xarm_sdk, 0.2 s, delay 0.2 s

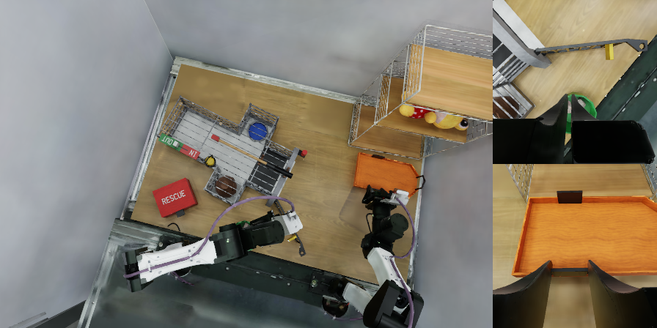R 393 -361 84, 96 0 -30, 0 -100 -1, 44. L 171 8 204, 37 -52 -77, -81 -59 1, 3. Camera 172 93 1117, 19 4 -98, 23 -97 0
right.set_servo_cartesian([392.7, -360.9, 84.4, -177.7, -72.8, -2.4])
right.set_gripper_position(457)
left.set_servo_cartesian([170.6, 8.0, 204.2, 179.4, -39.7, -53.7])
left.set_gripper_position(30)

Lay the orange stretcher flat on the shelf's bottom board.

right.set_servo_cartesian([398.2, -358.6, 91.1, -178.3, -74.4, -1.3])
right.set_gripper_position(0)
left.set_servo_cartesian([171.7, -34.5, 178.2, 180.0, -41.3, -56.1])
left.set_gripper_position(0)
